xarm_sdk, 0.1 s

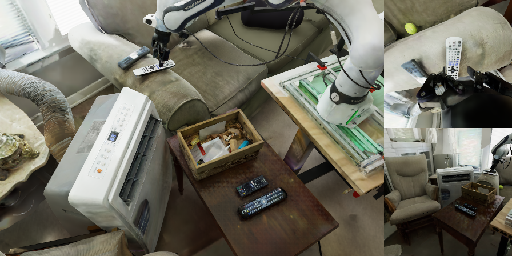R 527 -603 180, 28 3 -96, -5 100 2, 70. Camera 806 404 1023, -25 -55 -80, -91 42 0
arm.set_servo_cartesian([526.5, -603.2, 180.5, 179.0, 16.2, -177.2])
arm.set_gripper_position(672)

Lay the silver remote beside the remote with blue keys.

arm.set_servo_cartesian([539.7, -608.7, 159.4, 180.1, 16.9, -176.0])
arm.set_gripper_position(669)
